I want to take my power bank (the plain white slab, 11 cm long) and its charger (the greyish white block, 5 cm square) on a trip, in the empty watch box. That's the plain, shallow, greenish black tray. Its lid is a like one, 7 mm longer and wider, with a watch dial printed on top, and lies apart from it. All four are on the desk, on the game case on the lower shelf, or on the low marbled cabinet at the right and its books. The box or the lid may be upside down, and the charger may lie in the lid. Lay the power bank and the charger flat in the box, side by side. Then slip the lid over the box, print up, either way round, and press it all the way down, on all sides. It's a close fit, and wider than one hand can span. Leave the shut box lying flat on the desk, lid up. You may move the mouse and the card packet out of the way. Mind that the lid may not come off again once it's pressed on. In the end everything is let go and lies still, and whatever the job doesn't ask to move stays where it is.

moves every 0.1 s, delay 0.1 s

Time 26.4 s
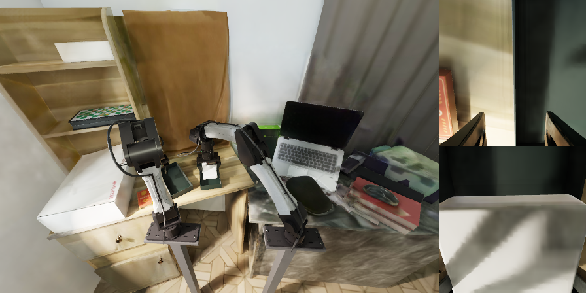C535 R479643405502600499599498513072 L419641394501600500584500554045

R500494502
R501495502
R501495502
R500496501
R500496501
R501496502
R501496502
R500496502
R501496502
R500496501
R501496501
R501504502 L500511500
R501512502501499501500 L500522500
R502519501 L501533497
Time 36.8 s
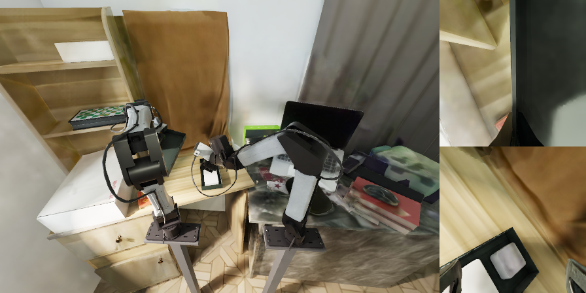C535 R474620406444542571538436567079 L417604403485592537595523482002

R493477499522481499500 L503495501
R492478498522481499500 L502498501
R491481497522481498500 L501498501
R490485497522481498500 L501498501
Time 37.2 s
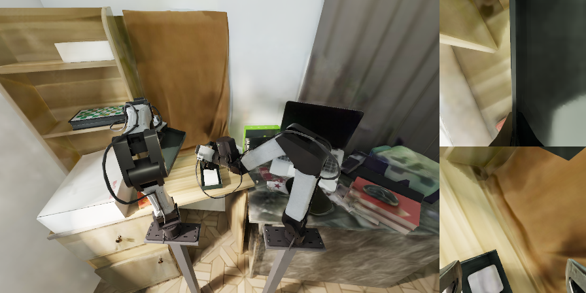C535 R473614406431525568527422556079 L418604403485591538595523481002

R489491497522481497500 L501498501
R488497497521481496500 L501498501
R488499496521482495500 L501498500
R488496496521482496500
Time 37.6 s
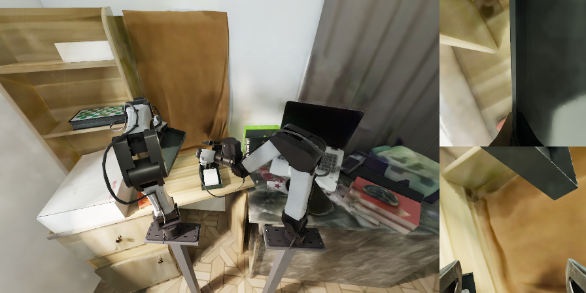C535 R470611405420510559518410540079 L418603403485591538595524481002

R488496495522482497500
R487496496522482497500
R487497496522482497500
R486493496523482498500
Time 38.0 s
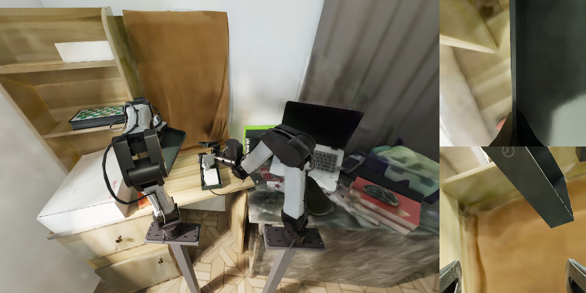C535 R468612404411501546510403522079 L418603403485591538595524481002

R485487498524482500500
R484483499525481501500
R485483499525481501500
R486485499526482500500
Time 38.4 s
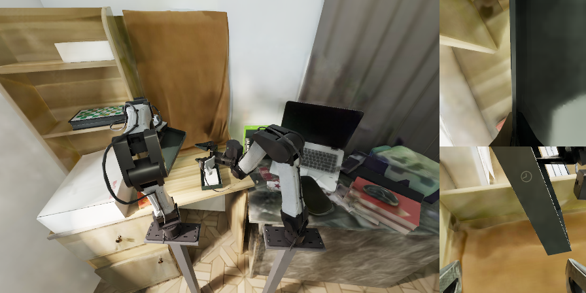C535 R464612403405493529508400502079 L418603403485591538595524480002

R487486498526482500500
R490487499519487501500
R491487499519487501500
R490487500520487502500
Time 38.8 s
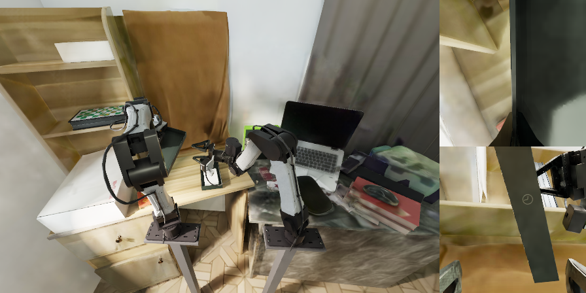C535 R462611401401490513508402484079 L418603403485591538595524480002

R492487503517489502500
R492489502518488501500
R492488502520487501500
R493489503517490501500
